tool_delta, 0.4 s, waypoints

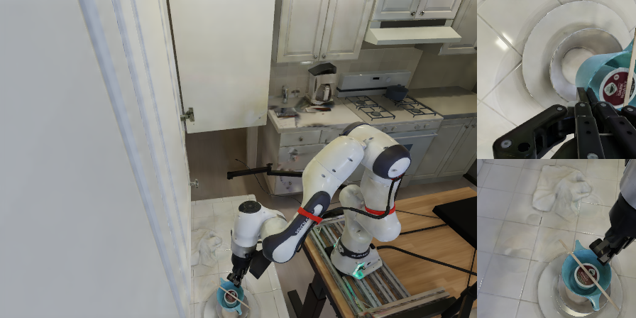R -3 926 477, -12 97 -21, -56 -24 -80, 4. Camera 1082, 0 60 80, 100 0 0

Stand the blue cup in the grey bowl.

R505502509500498500496
